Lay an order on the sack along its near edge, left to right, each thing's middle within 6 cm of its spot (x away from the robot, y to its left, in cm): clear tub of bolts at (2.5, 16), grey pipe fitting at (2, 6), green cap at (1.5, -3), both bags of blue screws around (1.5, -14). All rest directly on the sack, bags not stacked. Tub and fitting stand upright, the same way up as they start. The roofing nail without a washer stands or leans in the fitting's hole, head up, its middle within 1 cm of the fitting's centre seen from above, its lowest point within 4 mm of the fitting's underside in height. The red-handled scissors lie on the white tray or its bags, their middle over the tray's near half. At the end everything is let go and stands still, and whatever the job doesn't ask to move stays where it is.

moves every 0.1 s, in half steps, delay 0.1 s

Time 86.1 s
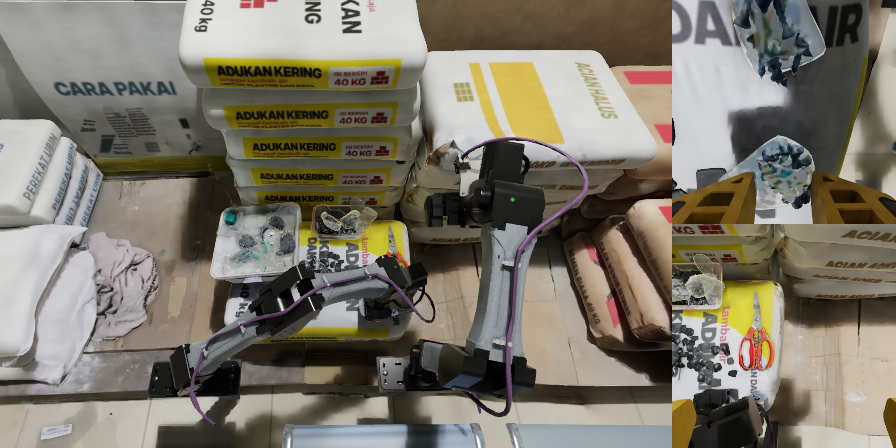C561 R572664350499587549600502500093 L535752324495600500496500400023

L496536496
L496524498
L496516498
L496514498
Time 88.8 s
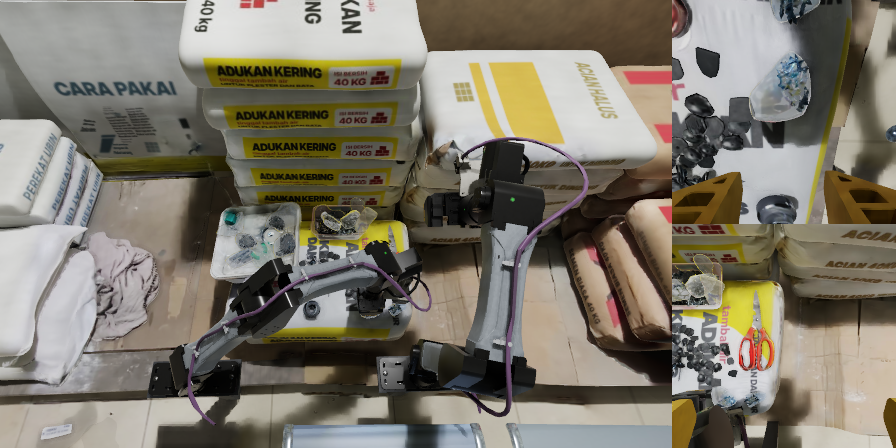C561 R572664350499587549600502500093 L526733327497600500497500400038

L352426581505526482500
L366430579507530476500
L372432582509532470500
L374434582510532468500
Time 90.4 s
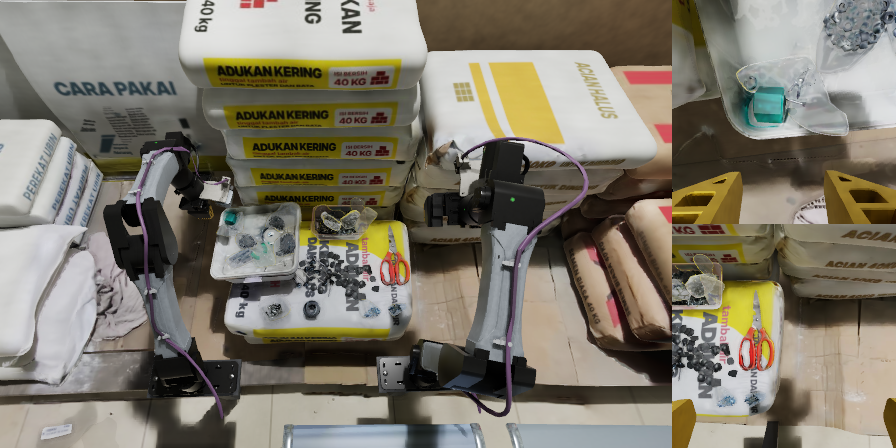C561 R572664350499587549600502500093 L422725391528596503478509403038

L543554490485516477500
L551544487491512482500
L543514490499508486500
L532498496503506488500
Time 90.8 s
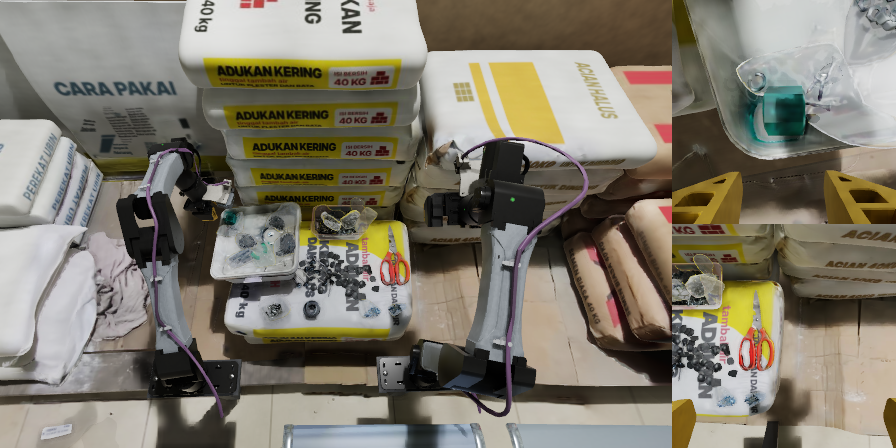C561 R572664350499587549600502500093 L423736393533594495474504404038

L520486501505504488500
L516480503505502488500
L516480501503502488500
L514480499502502490500
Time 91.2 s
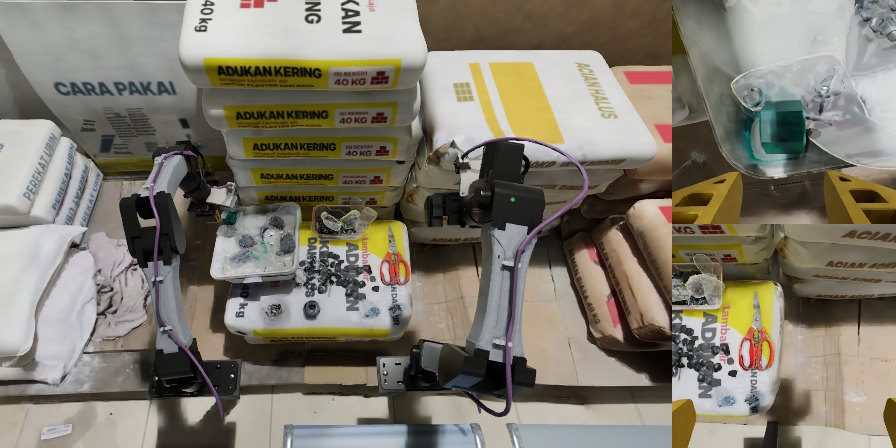C561 R572664350499587549600502500093 L425738393534594495473504404038

L514480499502502490500
L514480499502502490500
L514480497502502490500
L514480497500502490500
L514478497500502490500
L514478497502502490500
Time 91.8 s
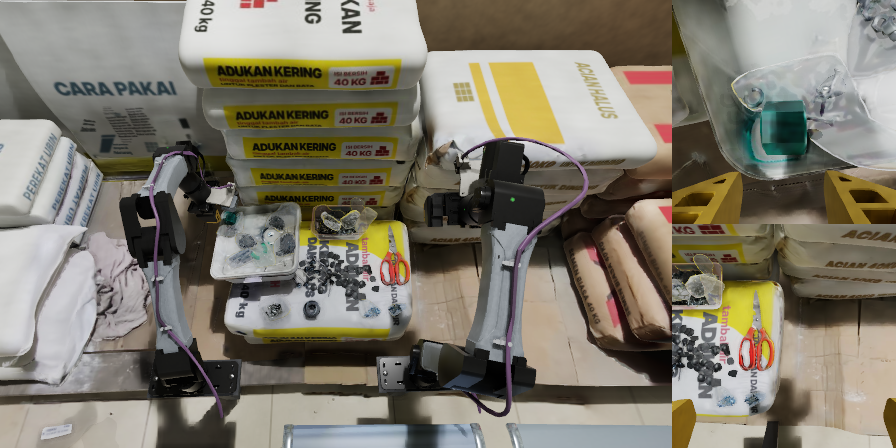C561 R572664350499587549600502500093 L425738393534594495473504404038

L514478499502502490500
L514478499502502490500
L514476499502502490500
L514476499502502490500
L514476499502502490500
L514476499502502490500
L514476499502502490500
L512478499502502490500
L508478496500504494500
L506480496
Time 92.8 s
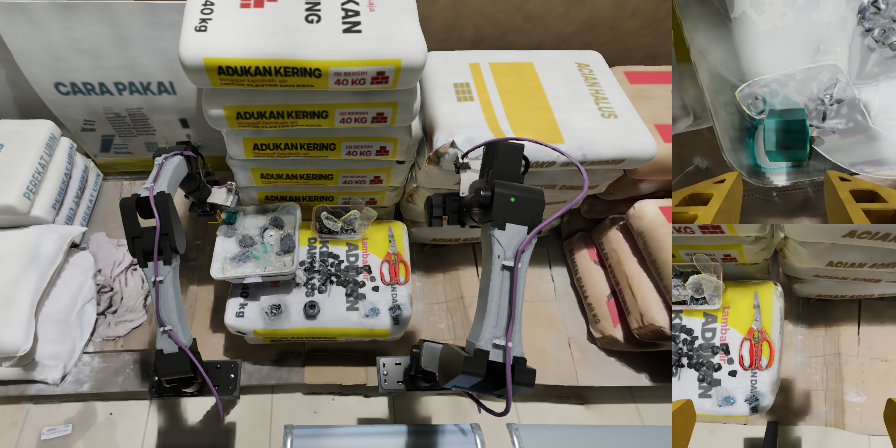C561 R572664350499587549600502500093 L426738393536593495473506404038

L504482496
L502482496
L502482496
L510486498504496496500
L518492499508492496500
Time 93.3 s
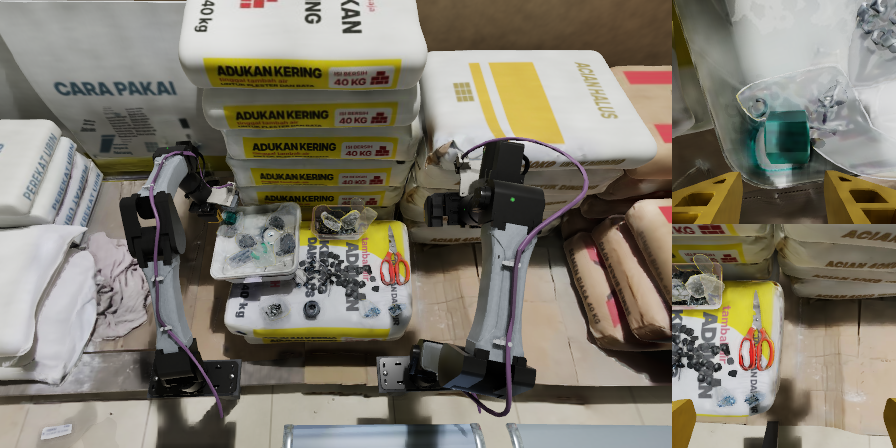C561 R572664350499587549600502500093 L426738393537593495472506404038

L522518499504492496500
L522532509504494498500
L519530515506496500500
L520534505
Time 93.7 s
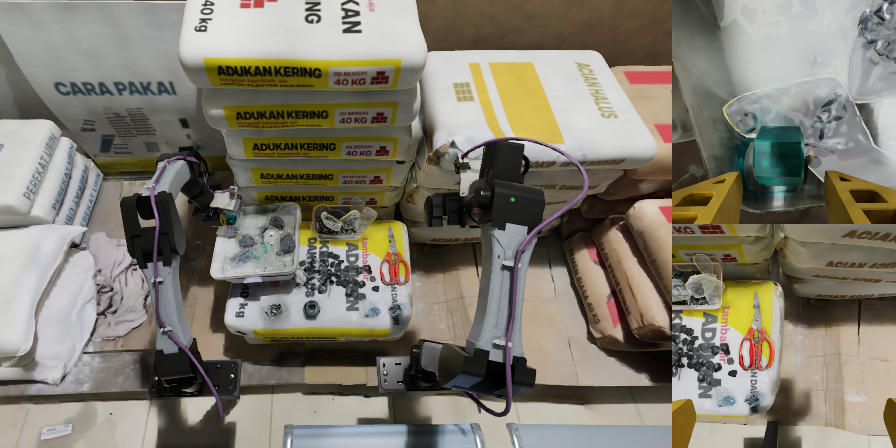C561 R572664350499587549600502500093 L428741391539592496474506404038

L514530501498496500500
L508526500
L502522500
L500520494
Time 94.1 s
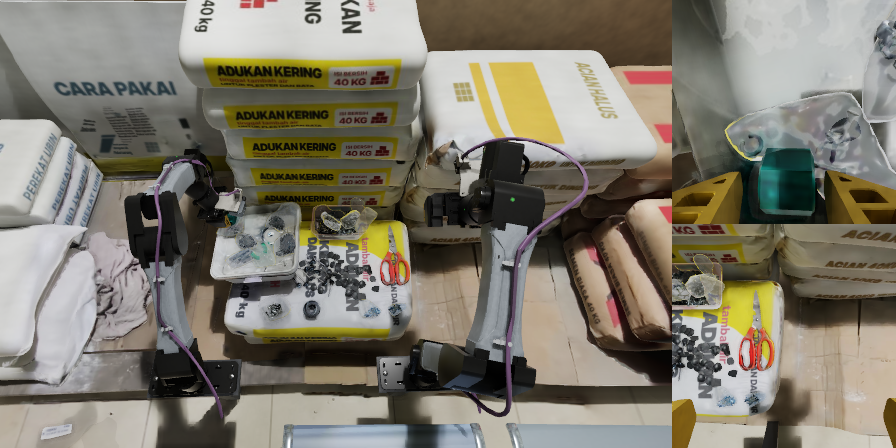C561 R572664350499587549600502500093 L430744392539592497475508404038

L498510496
L494502496498498504500
L492502496498500504495
L492502496498500504495
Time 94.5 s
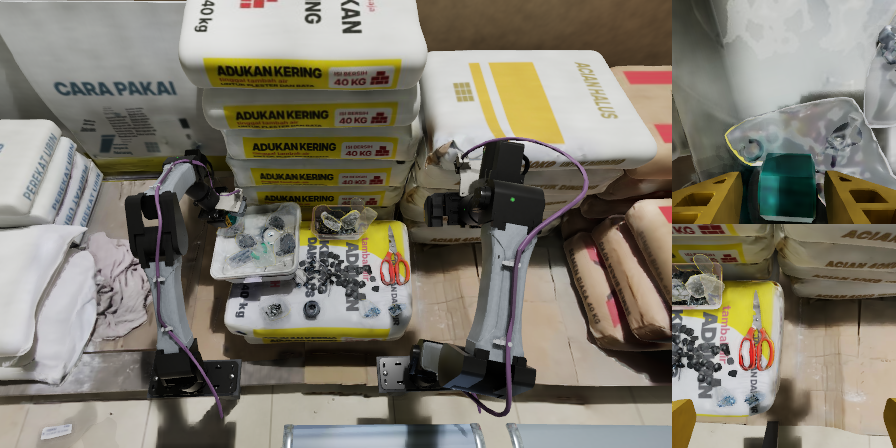C561 R572664350499587549600502500093 L431744392540592497475508404037

L494502496498500504492
L494502496498500504492
L494502496498498504492
L494502496498498504492
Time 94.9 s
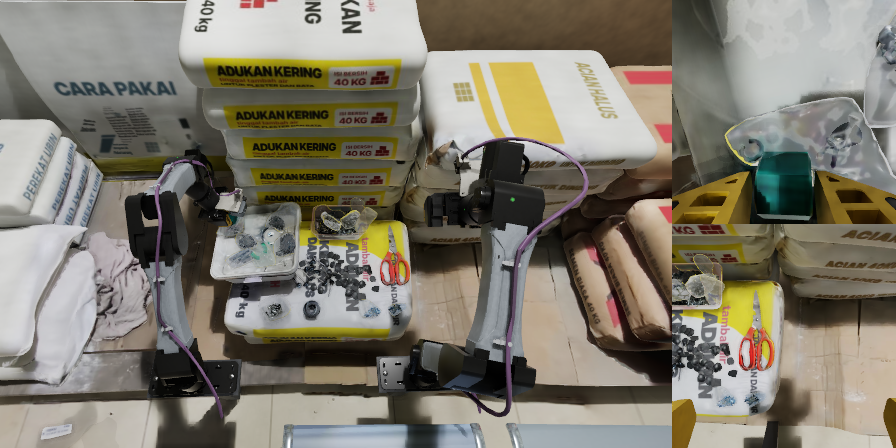C561 R572664350499587549600502500093 L431744392540592497475508404027

L494502496498500504492
L494502496498500504495
L494502496498500504495
L494502496498500504506
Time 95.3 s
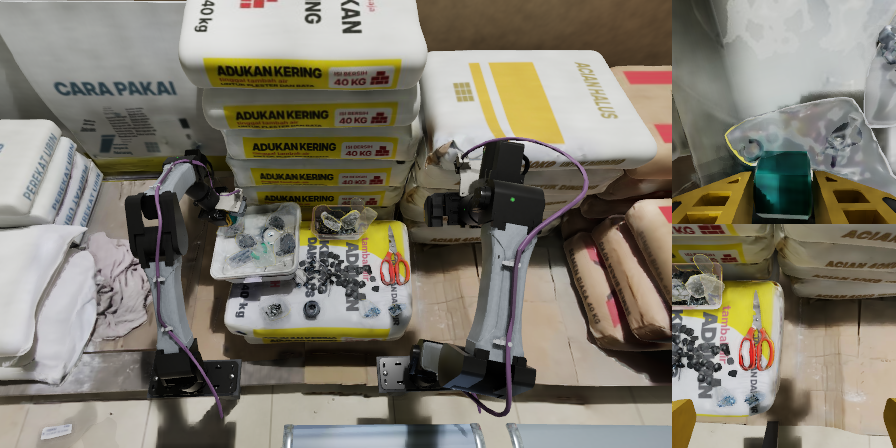C561 R572664350499587549600502500093 L431744392540592497475508404026

L494502496
L494502496
L494502496
L494502496
L494502496
L494502496
L494502496
L494502496
L496502498
L496502496
L496502498
L496502498
L496502498
L496500498
L496500498
L496500498
L496500498
L496500498
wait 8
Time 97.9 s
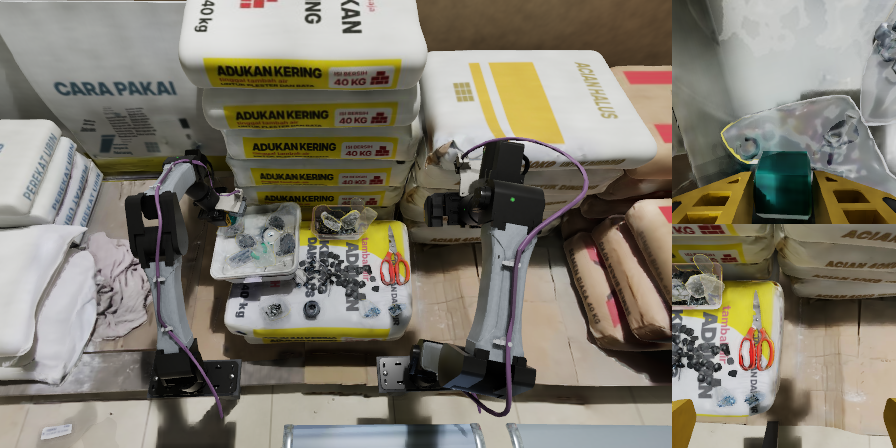C561 R572664350499587549600502500093 L430744391539592497475507403026

hold
hold
hold
L494458506504500498500
L485414511508500498500
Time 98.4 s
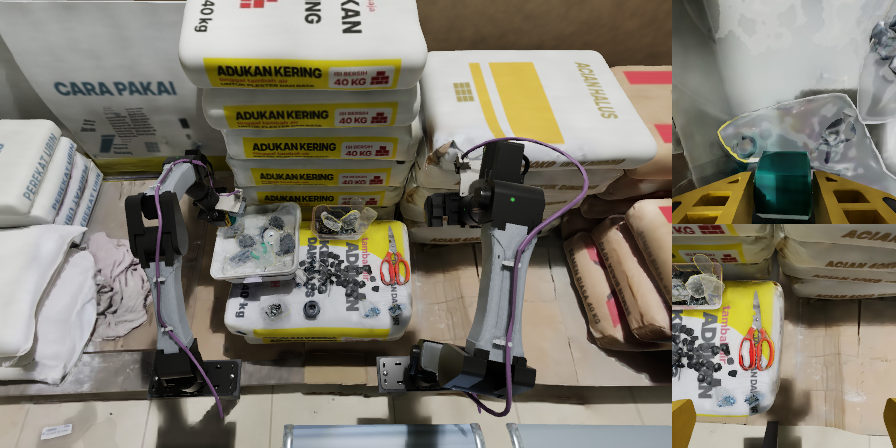C561 R572664350499587549600502500093 L430744391538592496475506403026

L501386488504496500500
L516368465502492502500
L545366434504486502500
L568376415506480504500
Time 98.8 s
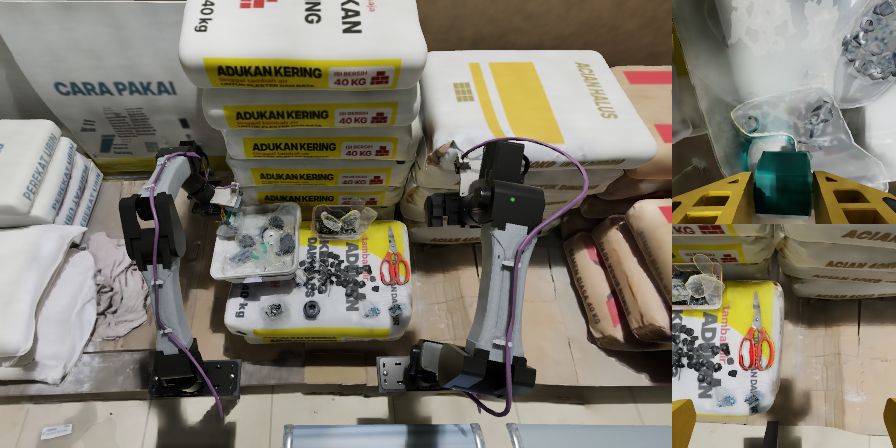C561 R572664350499587549600502500093 L429735390535594496475505403026

L603408403506478502500
L623434410508476502500
L634462425510472500500
L639476437514470501500
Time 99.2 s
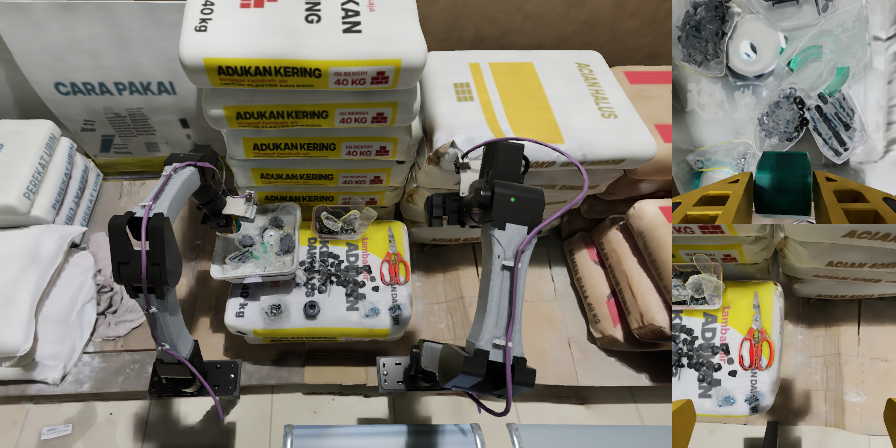C561 R572664350499587549600502500093 L444719370529595495481501402026

L643482445516466499500
L645482447516464497500
L647480449516464495500
L649478449516462493500
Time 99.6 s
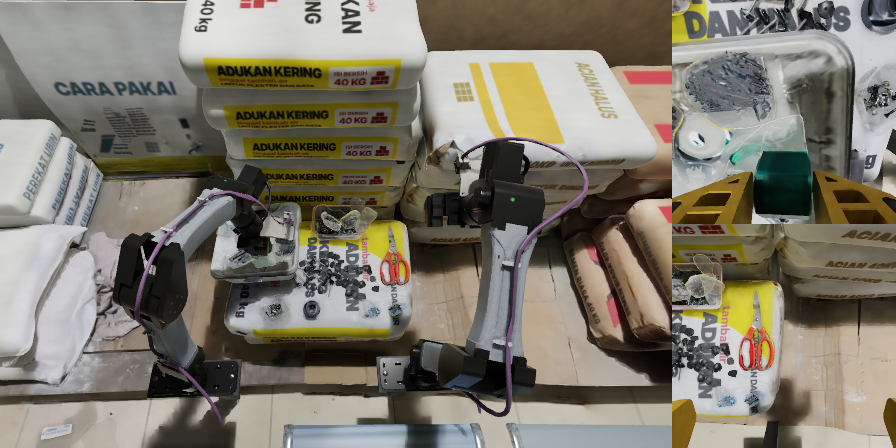C561 R572664350499587549600502500093 L467719355523597497488500401026

L655486450512462493500
L657494448510460493500
L658508454510452491500
L660522464511442489500
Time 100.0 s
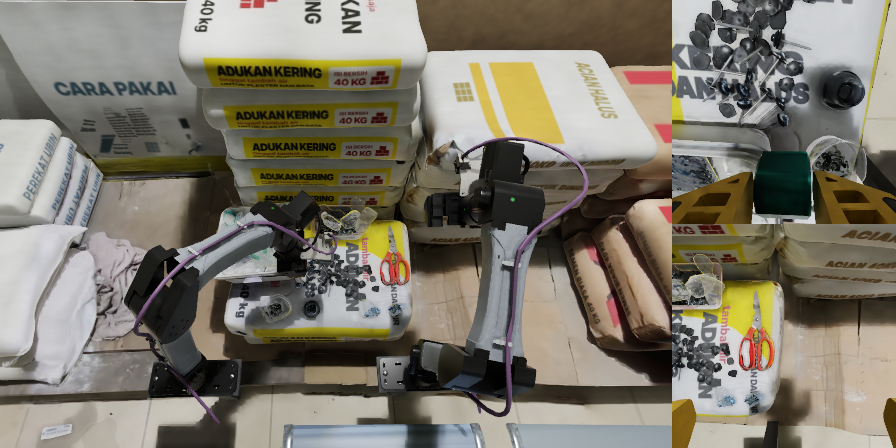C561 R572664350499587549600502500093 L489719342518598501497501400026

L652560469511454485500
L644588469511468481500
L623602476511482481500
L609612477509490480500
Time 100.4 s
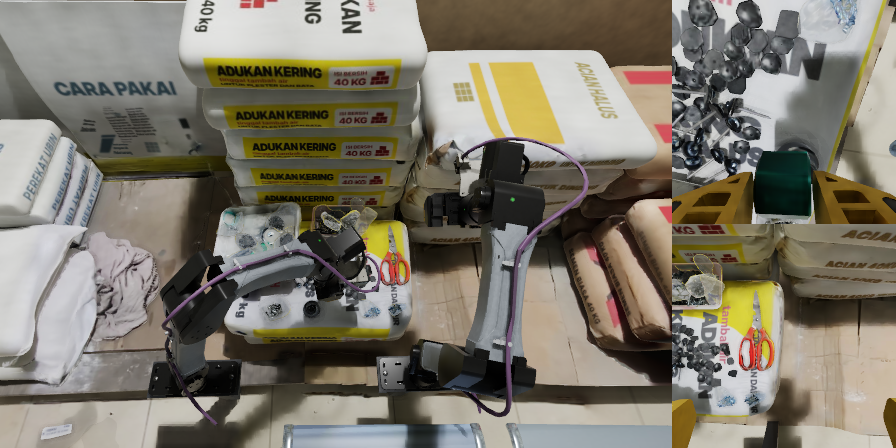C561 R572664350499587549600502500093 L508730331515599505511503401026

L573600488505494482500
L548584496505498484500
L532558504505498484500
L528544507503498484500
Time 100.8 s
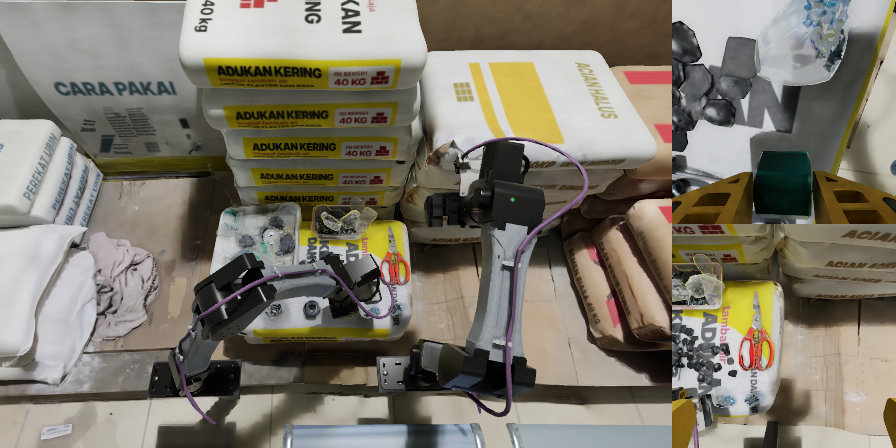C561 R572664350499587549600502500093 L515746326514599505511504401026

L524534507503498486500
L522530505503498488500
L520526503501498488500
L518524503501498488500
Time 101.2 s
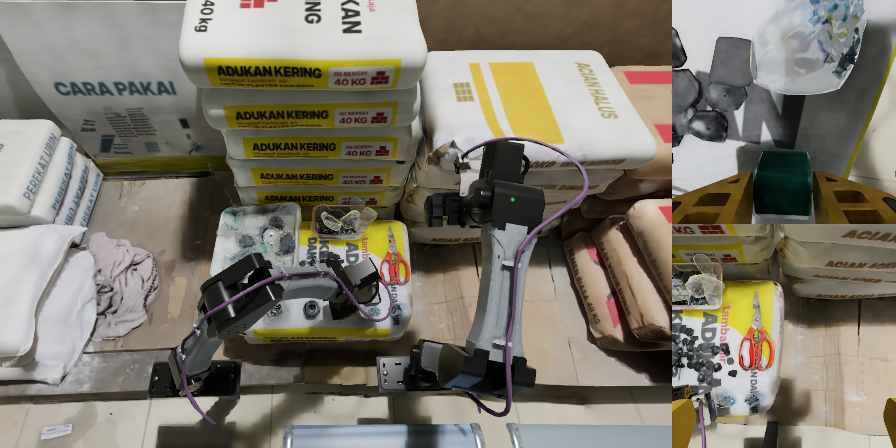C561 R572664350499587549600502500093 L515751327514599505511504401026

L518518503501498488500
L520514503503498488500
L520516501501498488500
L520514503501498488500
L520514503501498488500
L520514503503498488500
L520514503503498488500
L520514503501498488500
L518514503501498488500
L520514503503498488500
L520514503501498488500
L520514503501498488500
L518514505501498488500
L520514503503498488500
L520514501501498488500
L520514503501498488500
L520516503501498488500
L520514503503498488500
L520514501503498488500
L520514503501498488500
L518514505501498488500
L518514505501498488500
L520514503501498488500
L520514501503498488500
L520514501501498488500
L520514503501498488517
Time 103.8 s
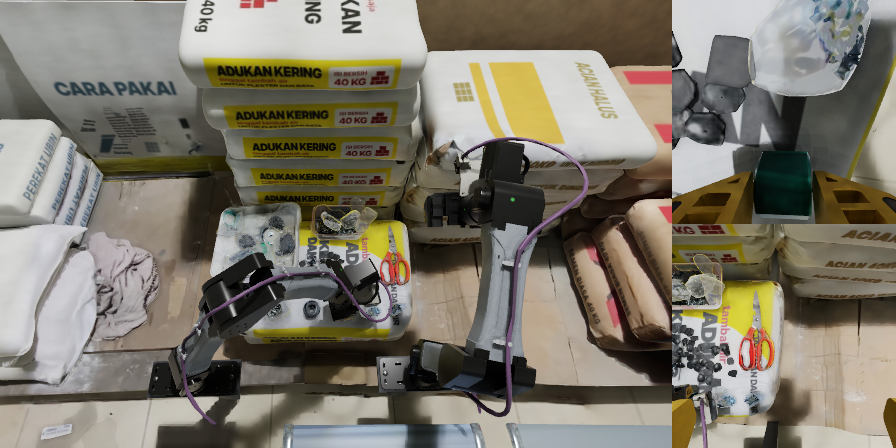C561 R572664350499587549600502500093 L515751327514599505511504401026

L518514505501498488517
L520514503501498488511
L520512501503498488500
L520512501503498488500
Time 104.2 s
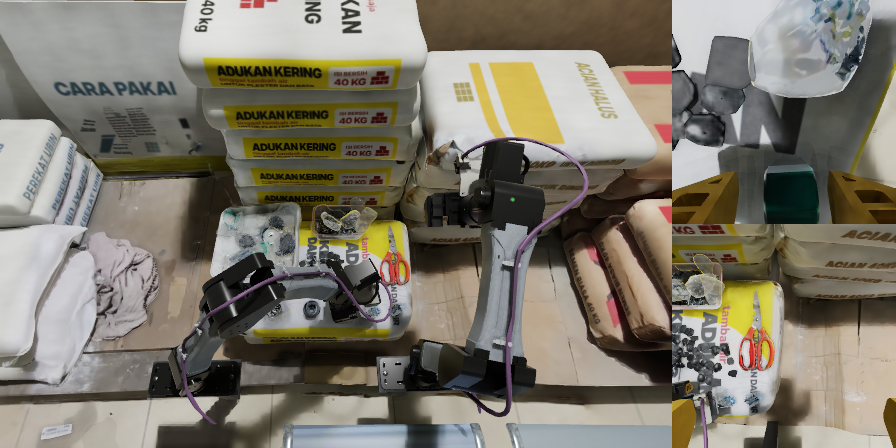C561 R572664350499587549600502500093 L515752327514599505511504401042

L518512503501498488500
L520472509505498486500
L523434513507496484500
L519388517505502484500
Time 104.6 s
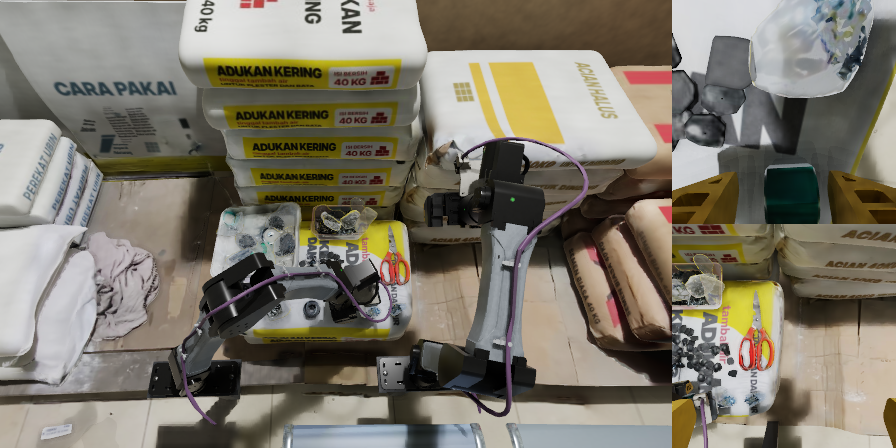C561 R572664350499587549600502500093 L515752327514599506511504401042

L515342523503506484500
L499348554494530496495
L472382579485554511495
L443438605481578529492
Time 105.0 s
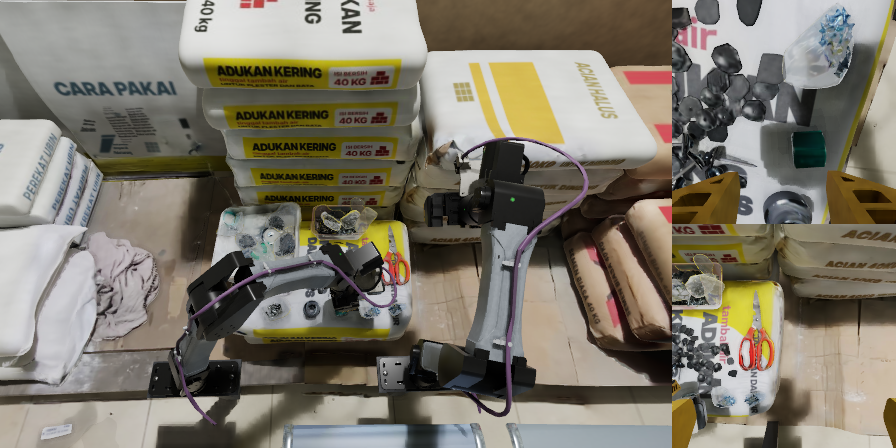C561 R572664350499587549600502500093 L516733333515599508506507400039

L420490610474596545492
L415532602473604553492
L415542600477606553492
L425558566482586539492
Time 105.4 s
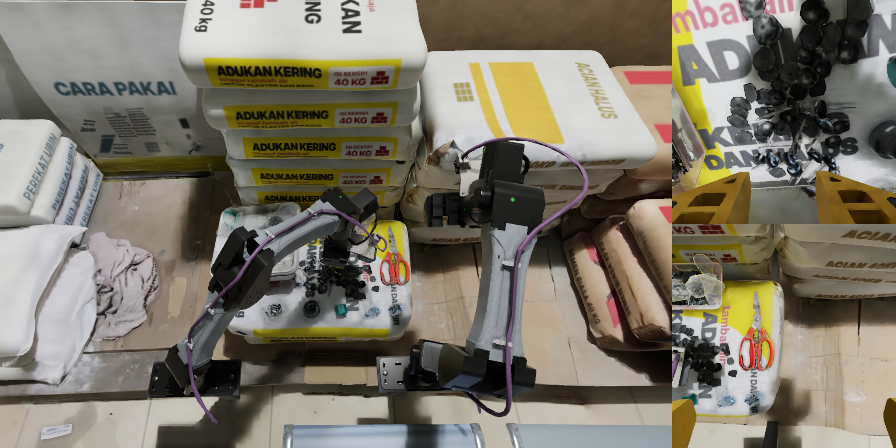C561 R572664350499587549600502500093 L510730356498600499468499405028

L436572537487566527492
L452576506487542517492
L472576497492526510492
L492562502496514500492
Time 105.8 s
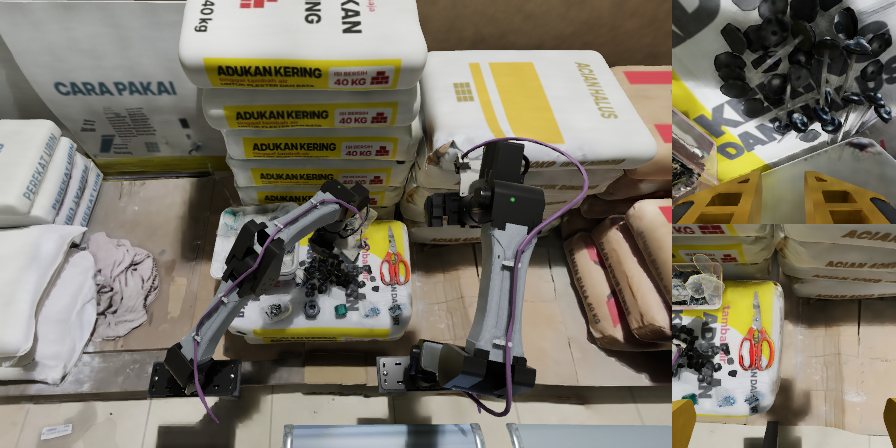C561 R572664350499587549600502500093 L500739361481598496443485419016

L504546506500508496494
L509530510502504492495
L509524510502502494495
L506524508500502494495
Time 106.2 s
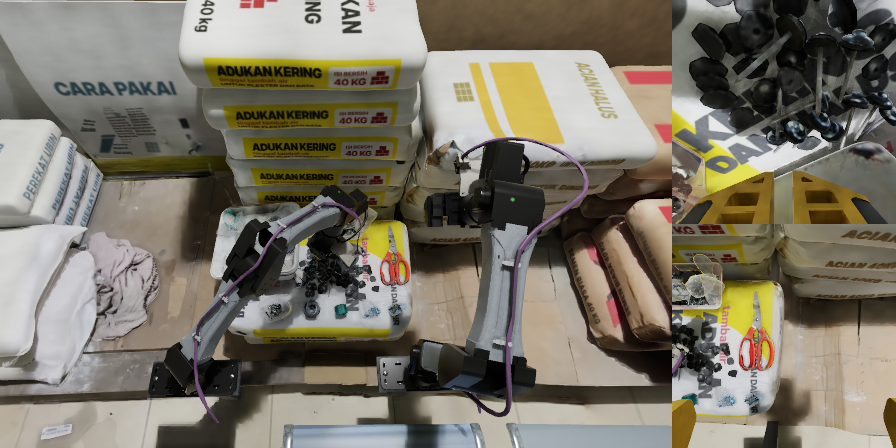C561 R572664350499587549600502500093 L499743360479598495440484422003

L506522506
L506522506
L506522506
L506520506500500496506
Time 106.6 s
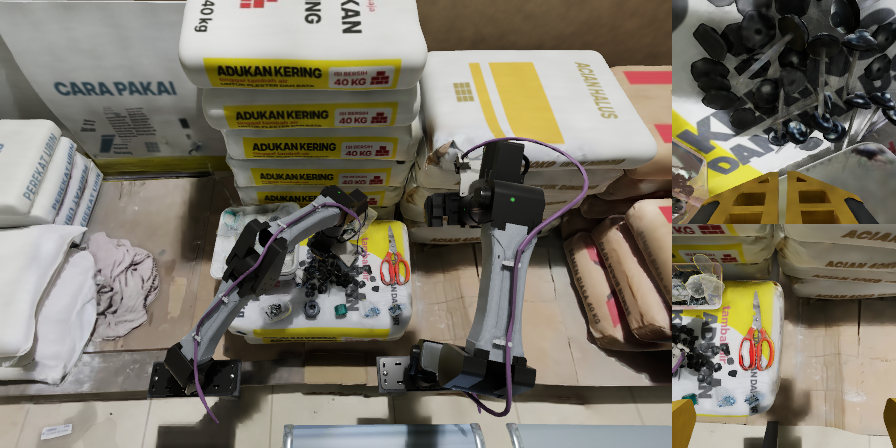C561 R572664350499587549600502500093 L499743360480598496440484422000

L506520506
L506520506
L506520506
L506520504
L506520504
L504516502
L502514500
L502514500
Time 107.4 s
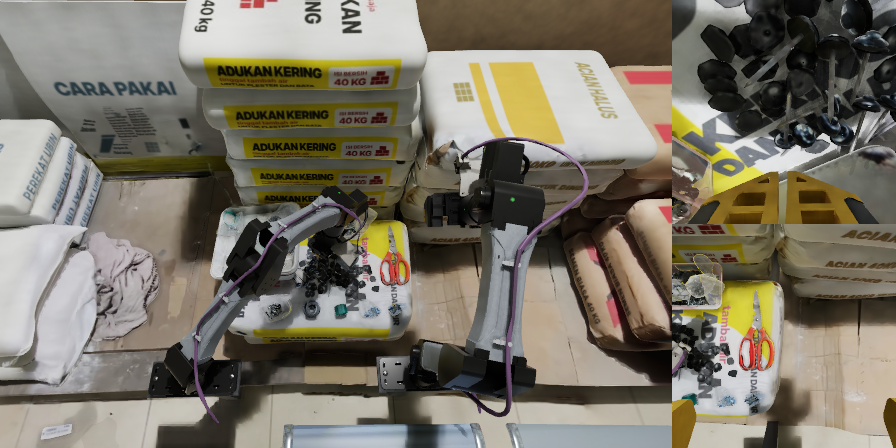C561 R572664350499587549600502500093 L500744361480598497440485422000

L502514500
L500514498
L502512500
L502510500
L502510500
L502510500
L502510500
L500510500
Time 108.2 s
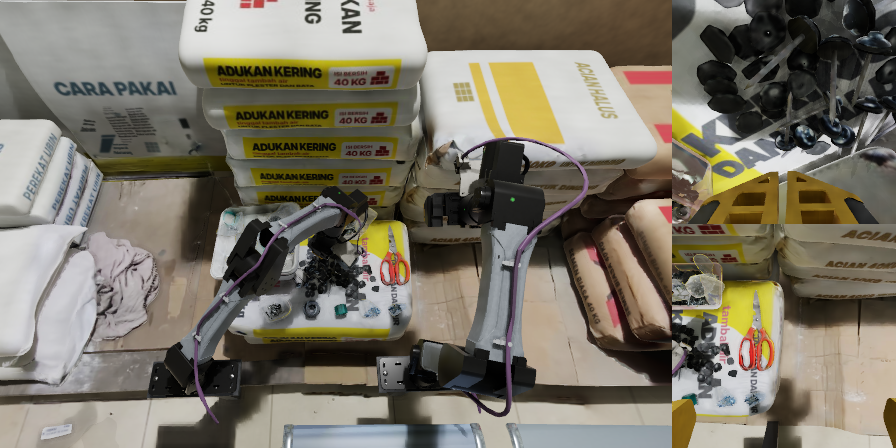C561 R572664350499587549600502500093 L500745361480598497440485422000

L500508498
L500504498
L502502496
hold
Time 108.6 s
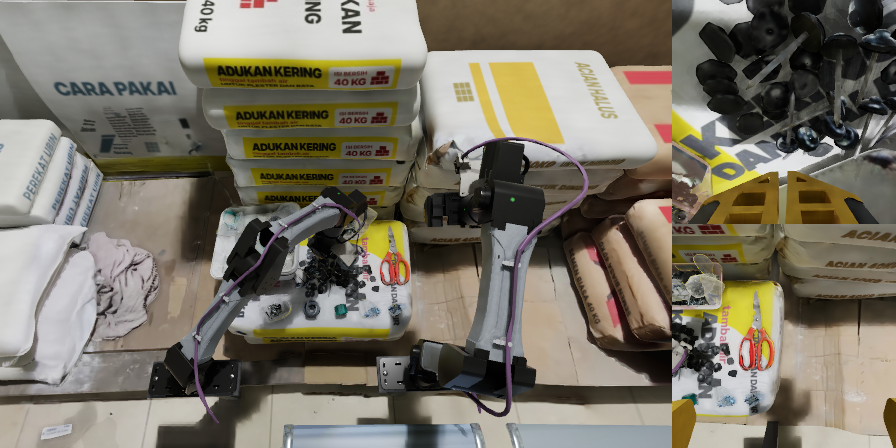C561 R572664350499587549600502500093 L500746361480598497440485422000

hold
L502510494498500494500
L502518492498500492500
L502536492498500492500
L508542500498500490500
L510538502500500492500
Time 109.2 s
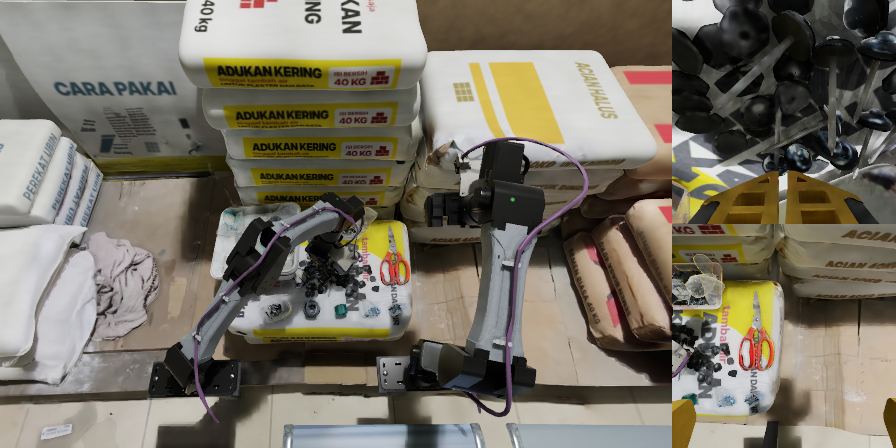C561 R572664350499587549600502500093 L498751360479598495440483422000

L506538498498500494500
L502532492
L500524492
L502514494496500498500
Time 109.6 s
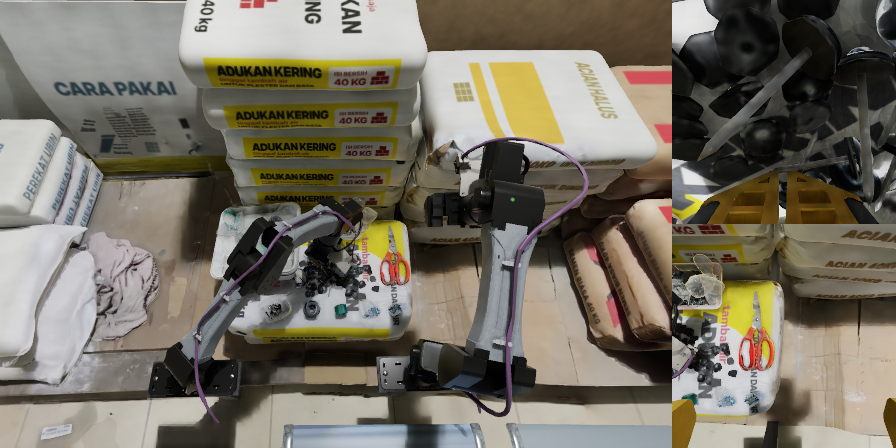C561 R572664350499587549600502500093 L497756360480598496439484422000

L502508494
L502508494
L502508494
L502508494
L502508494
L502508494
L502506494
L502508494
L502506494
L510468498498502498500
L516430501502506498500
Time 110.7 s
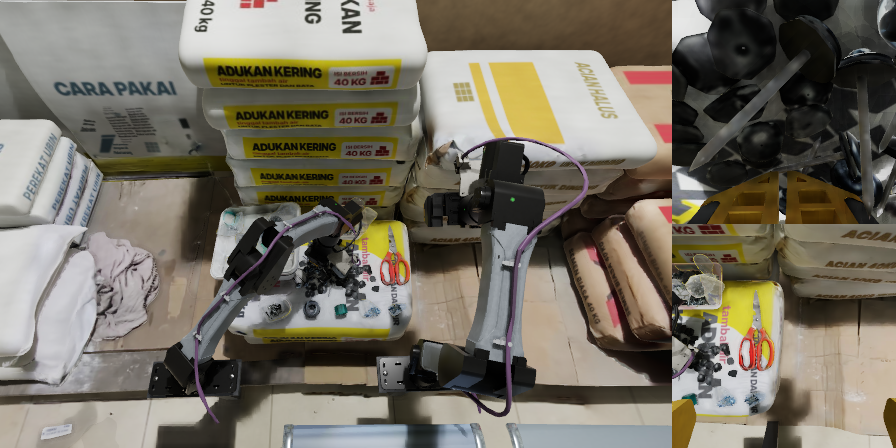C561 R572664350499587549600502500093 L497757360480598496439484422000

L512440495490516500514
L505454484478526503508
L495460486476532505505
L487466485476536509500
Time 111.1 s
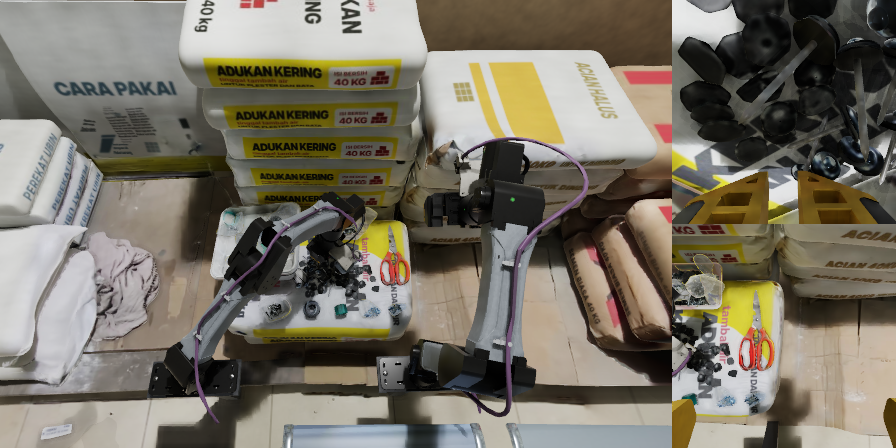C561 R572664350499587549600502500093 L500752361482598496433484427009

L483470483482526507500
L487468487488516505500
L489472485492508504500
L493472488494504504500
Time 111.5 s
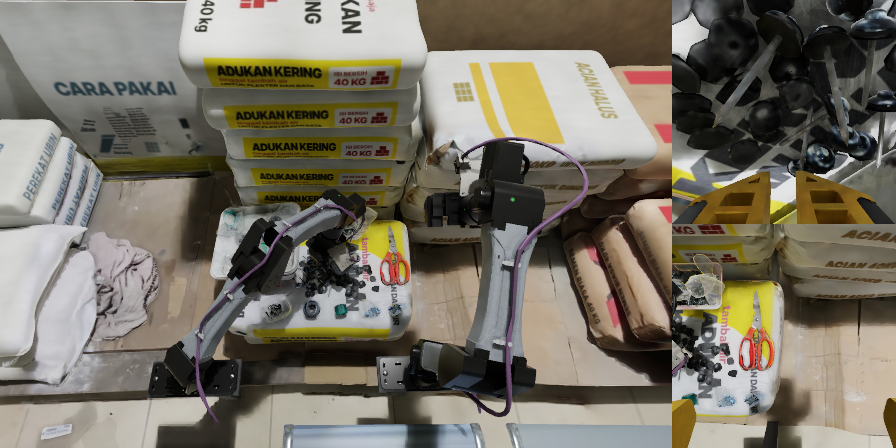C561 R572664350499587549600502500093 L498751360479597492425478437009

L495472490494502504500
L495472490494502504500
L497472490
L497474490
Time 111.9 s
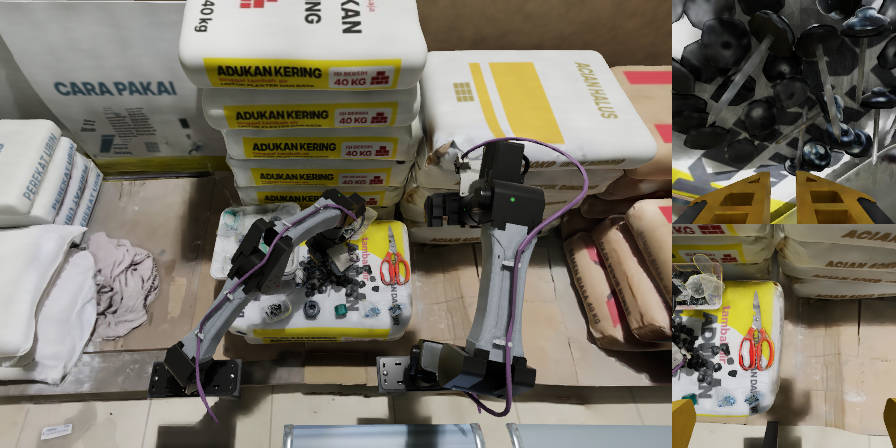C561 R572664350499587549600502500093 L498751360478597491425478438009

L495476490
L496476492
L496478492
L497478490
L495478490
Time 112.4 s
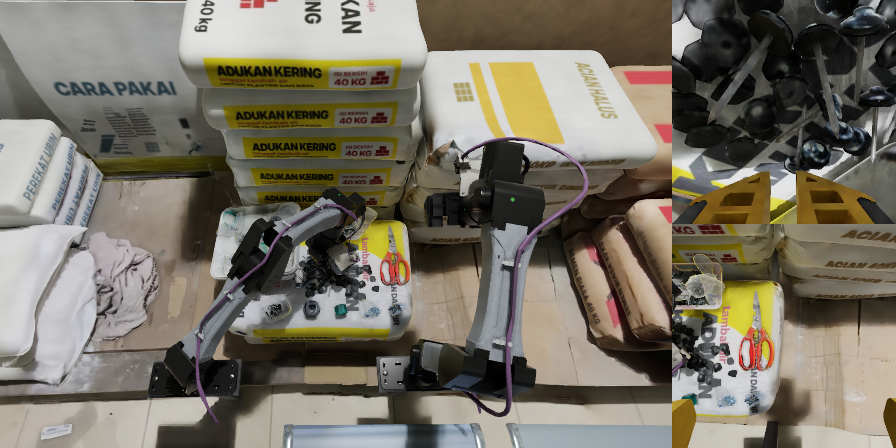C561 R572664350499587549600502500093 L498751360478597491425478438009

L495478490
L495478490
L495478490
L495478490
L495478490
L496480492
L498484494
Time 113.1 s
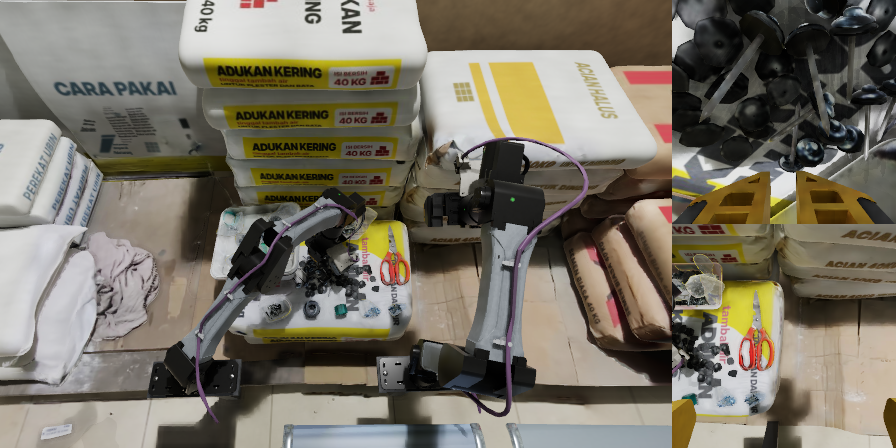C561 R572664350499587549600502500093 L498750359477597490425476439009

L500488496
L500490496
L502492498
L502492498
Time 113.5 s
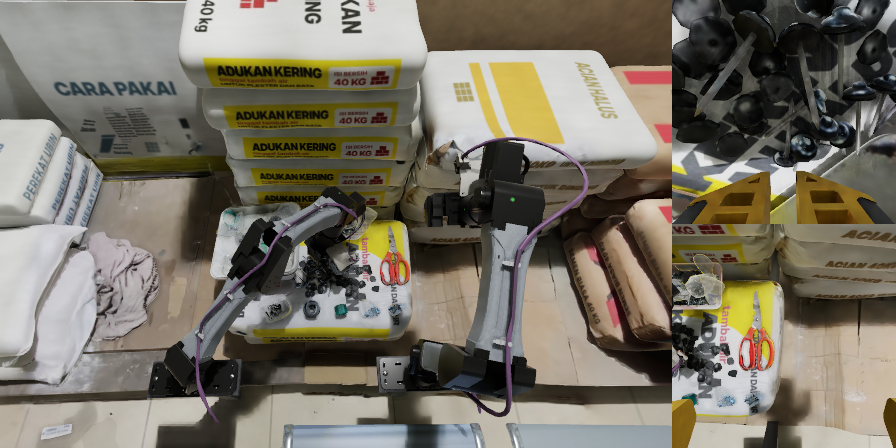C561 R572664350499587549600502500093 L497749359476597490425475439009

L502492498
L504502500502500494500
L508510502506500490500
L508522504508500490500
L513522515513500487500
L517514521513500487500
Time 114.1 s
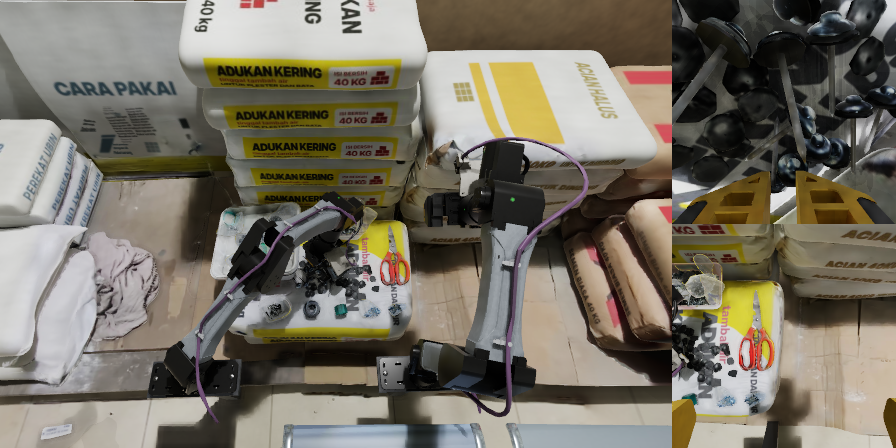C561 R572664350499587549600502500093 L495753357475596487425472440009

L513512519513500487500
L509510514508500490500
L505510510506498492500
L506506508506498494500
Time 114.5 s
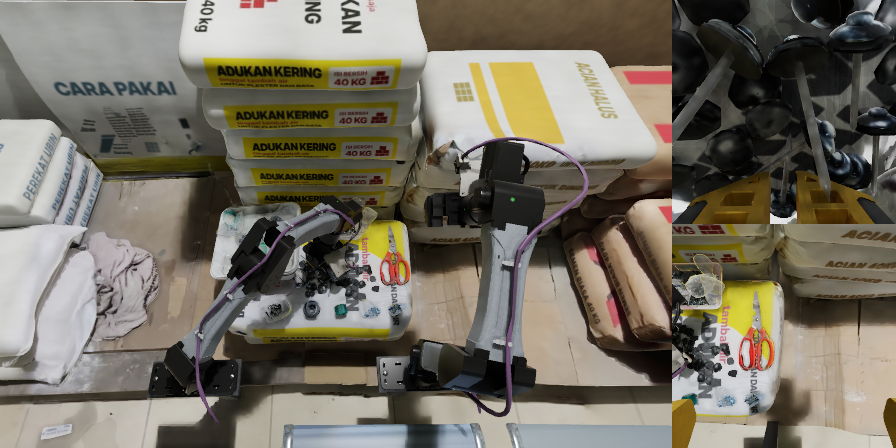C561 R572664350499587549600502500093 L496756357476596489425474440009

L504506508506498494500
L504506508506498494500
L504506508506498494500
L504506508506498494500
L504506508506498494500
L504506508506498494500
L504506508504498494500
L504506508504498494500
L504506508504498494500
L504506508506498494500
L504506508506498494500
L504506508504498494500
L504506508504498494500
L504506508504498494500
L504506508504498494495
L504506508506498494495
